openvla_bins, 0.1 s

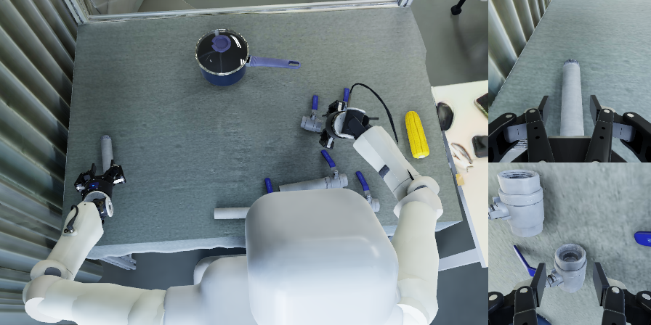R 242 -114 1328, -16 -7 98, -27 96 2, 52. L -418 8 1296, -16 -56 81, 98 -19 6, 54. Camera 1277, -1 -33 -94

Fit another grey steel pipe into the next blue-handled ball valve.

127 128 132 128 128 128 152 127 128 132 128 128 128 155
